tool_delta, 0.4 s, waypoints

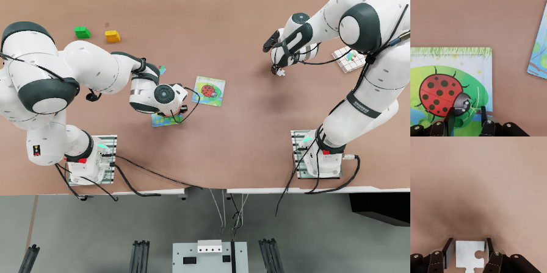R 362 1155 720, 0 100 -1, 64 0 77, 50. L -158 1142 469, -3 98 21, 99 0 14, 39. Camera 1165, -1 96 30, 100 1 0

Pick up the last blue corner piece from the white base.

R500500500500500501487 L499501501500501500490
